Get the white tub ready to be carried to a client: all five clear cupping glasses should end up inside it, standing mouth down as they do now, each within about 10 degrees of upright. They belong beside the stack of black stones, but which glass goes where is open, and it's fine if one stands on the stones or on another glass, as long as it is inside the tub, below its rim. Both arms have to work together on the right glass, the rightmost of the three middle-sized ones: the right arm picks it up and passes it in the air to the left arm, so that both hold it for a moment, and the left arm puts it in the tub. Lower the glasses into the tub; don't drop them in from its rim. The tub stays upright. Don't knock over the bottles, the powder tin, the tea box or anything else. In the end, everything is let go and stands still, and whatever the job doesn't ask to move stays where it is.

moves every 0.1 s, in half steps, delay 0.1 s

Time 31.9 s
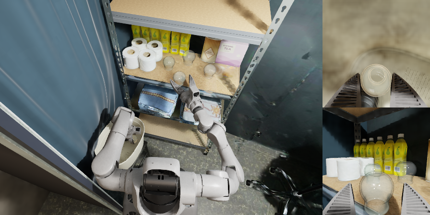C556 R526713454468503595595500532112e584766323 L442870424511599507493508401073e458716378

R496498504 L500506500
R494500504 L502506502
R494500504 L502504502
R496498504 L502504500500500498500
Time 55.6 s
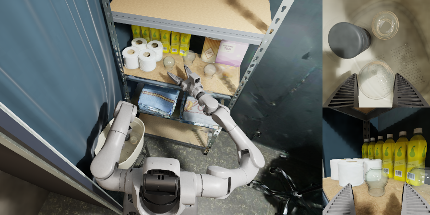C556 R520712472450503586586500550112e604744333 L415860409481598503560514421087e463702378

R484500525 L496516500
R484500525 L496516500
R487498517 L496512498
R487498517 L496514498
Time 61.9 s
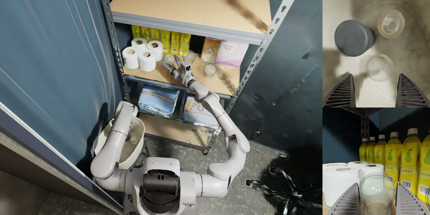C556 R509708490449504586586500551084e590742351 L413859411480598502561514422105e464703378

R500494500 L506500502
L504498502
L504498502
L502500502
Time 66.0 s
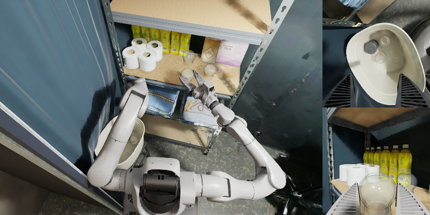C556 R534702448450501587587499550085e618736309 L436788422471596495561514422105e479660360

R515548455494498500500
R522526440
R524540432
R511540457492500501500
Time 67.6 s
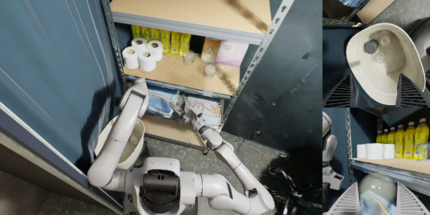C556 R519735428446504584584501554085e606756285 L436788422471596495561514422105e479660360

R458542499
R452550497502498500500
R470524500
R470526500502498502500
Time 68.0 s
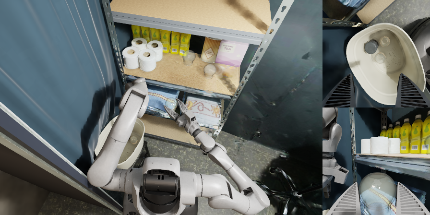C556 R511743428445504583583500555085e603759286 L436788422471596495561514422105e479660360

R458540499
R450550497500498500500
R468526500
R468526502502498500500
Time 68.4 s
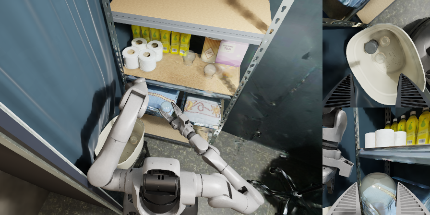C556 R504752427444504583583501556085e599763286 L436788422471596495561514422105e479660360

R456540499
R448550497502496502500
R468528500
R468528500
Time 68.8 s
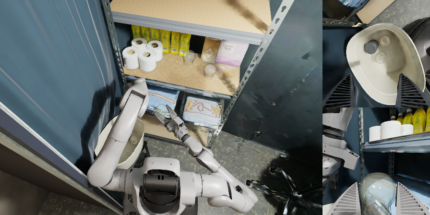C556 R496760427443504582582500557085e593767286 L436788422471596495561514422105e479660360

R454540495
R446550496500498500500
R466528500
R466528500500498502500
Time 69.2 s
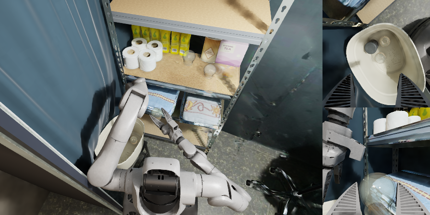C556 R488769427442504581581500558085e588771287 L436788422471596495561514422105e479660360

R454542495502496502500
R443552494
R464530496
R464528496500498500500e481508511
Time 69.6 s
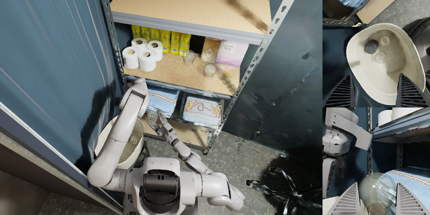C556 R481777427441503581581501559085e582773288 L436788422471596495561514422105e479660360

R454540495e475510514
R446550498502496500500
R464528498
R460528497
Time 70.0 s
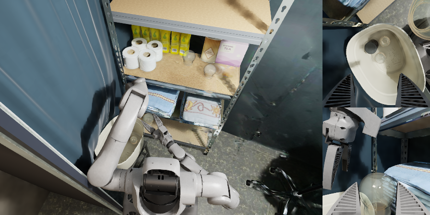C556 R473786427440504580580501560085e576776289 L436788422471596495561514422105e479660360

R447536493
R437546494500496500500
R460524497
R454518495
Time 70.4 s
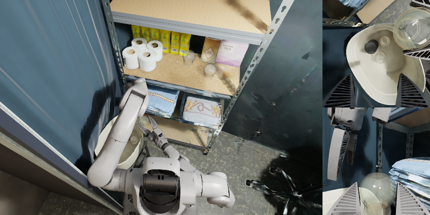C556 R464794426439504579579501561085e569777291 L436788422471596495561514422105e479660360

R437524492
R423530491
R450512495
R447502493
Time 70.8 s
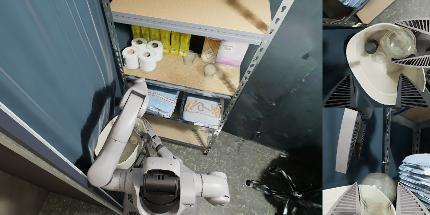C556 R454800426439504579579500561084e561779293 L436788422471596495561514422105e479660360

R433502492
R425502491502496502500
R433494494
R439490494
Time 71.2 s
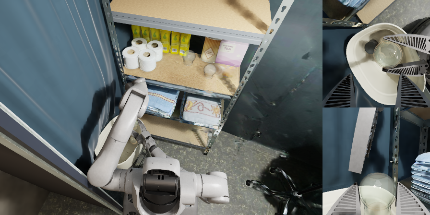C556 R443801425438504579579501562084e553779296 L436788422471596495561514422105e479660360

R449472491
R461458493
R476450494
R485446493
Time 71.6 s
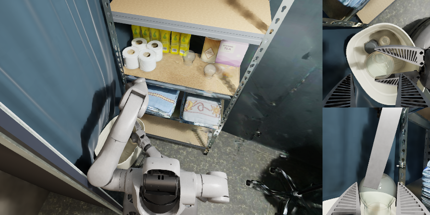C556 R436796425438503579579501562084e548779297 L436788422471596495561514422105e479660360

R493446492
R498450494
R500472496e513500507
R500492496e510500505
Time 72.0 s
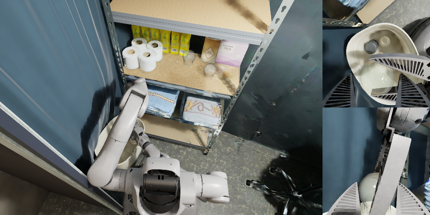C556 R434786425438503578578501562084e549779297 L436788422471596495561514422105e479660360

R496500494
R496500494
R496500494
R496500494
R496500494
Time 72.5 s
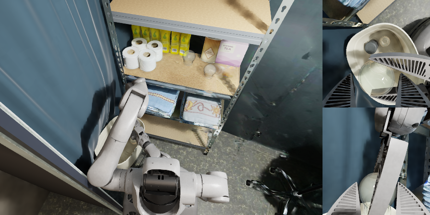C556 R435785425438503578578500562084e550779298 L436788422471596495561514422105e479660360

R498502496
hold
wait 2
R498498498 L500500500500500500495
L500500500500500500495
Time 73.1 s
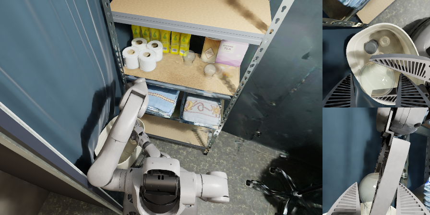C556 R434785424438503578578500562084e550779298 L436788422471596495561514422104e479660360

R498496498 L500500500500500500492
L500500500500500500492
L500500500500500500492
L500500500500500500492
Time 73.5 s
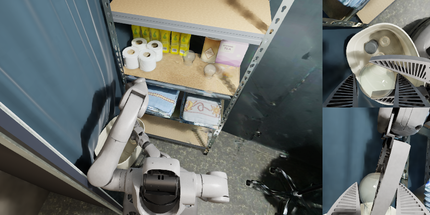C556 R434785424438503578578500562084e550779298 L436788422471596495561514422091e479660360

L500500500500500500492
L498500500500500500492
L498500500500500500492
L498500500500500500495
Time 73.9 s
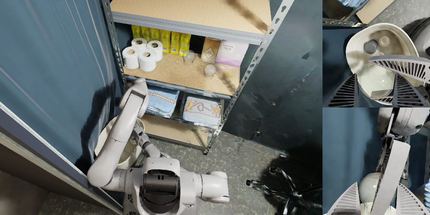C556 R434785424438503578578500562084e550779298 L436788422471596495561514422086e479660360

R500500500500500500529 L498500500500500500495
R500500500500500500529 L498500500500500500506
R500500500500500500518
hold
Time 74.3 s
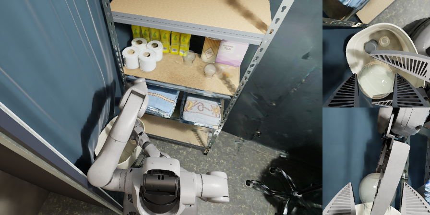C556 R434785424438503578578500562111e551779298 L436788422471596495562514422085e479660360

hold
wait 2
R517496479
R533494460
R549496451
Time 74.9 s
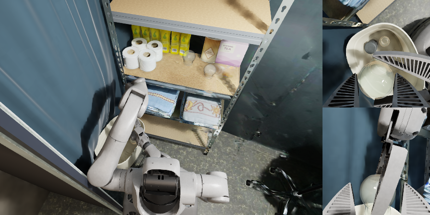C556 R436783422437502578578501563112e553779296 L436788422471596495561514422086e479660360

R557494452
R563490456
R540498473
R545494489498502498500
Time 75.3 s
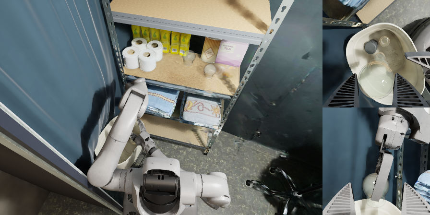C556 R445780412437502578578501563112e563778288 L436788422471596495561514422086e479660360

R562480498
R572474495500504498500
R546486495
R546486501
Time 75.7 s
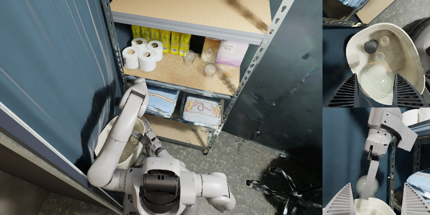C556 R455776411439502579579500561112e571777285 L436788422471596495561514422086e479660360

R559476510498502500500
R567470510500504500500
R544484505
R544486505e542484505
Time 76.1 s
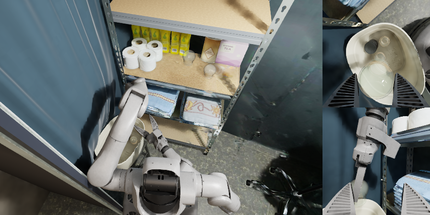C556 R466770413440502580580500560112e578774283 L436788422471596495561514422086e479660360

R559476508498502500500e551480507
R569464513
R545480507
R542484503500502498500
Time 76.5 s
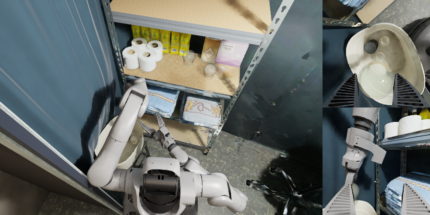C556 R476765415441502581581501559112e587771283 L436788422471596495561514422086e479660360

R557474506
R567470508500504498500
R542484503
R542482501
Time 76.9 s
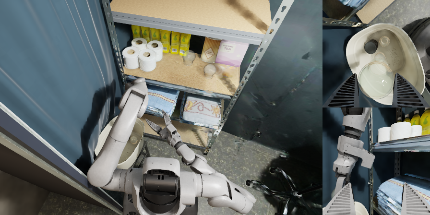C556 R487760416443503582582500557112e594766282 L436788422471596495561514422086e479660360

R557470506500504500500
R564466504
R540482501
R540484497498502500500
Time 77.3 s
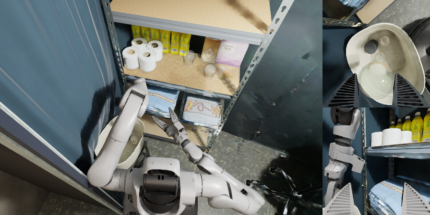C556 R497754418445503583583500555112e601761281 L436788422471596495561514422086e479660360

R554472502498504500500
R562468502500506500500
R540484497
R540484497498502500500e531460488
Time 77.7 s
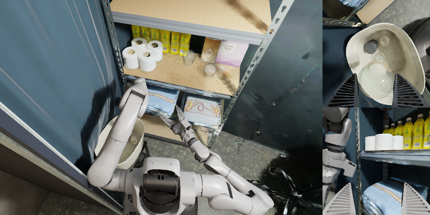C556 R508749419448503585585500552112e607754279 L436788422471596495561514422086e479660360

R554472500498504500500e533450484
R560472498500506500500
R536490494
R538490493496504500500
